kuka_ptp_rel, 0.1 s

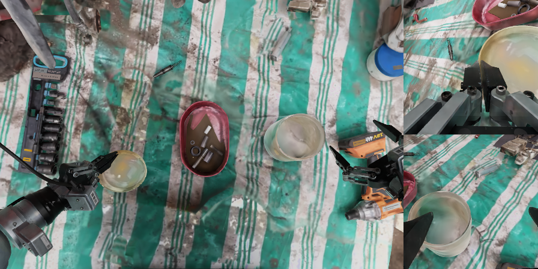R joints -106 39 34 108 31 -7 -14, 359 -309 216, 69 36 -63, 50 -86 6, 101. L joints 88 -35 -4 -98 19 -15 4, 318 184 148, 57 -61 -55, -78 -20 -59, 3. Camera 299 1 856, 9 -1 -100, 0 -100 1

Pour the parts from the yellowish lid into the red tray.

R: GRIP(101.4)
L: PTP_REL {A1 0.42, A2 -0.35, A3 -0.56, A4 1.64, A5 -3.54, A6 -0.89, A7 0.90}
L: GRIP(0.0)
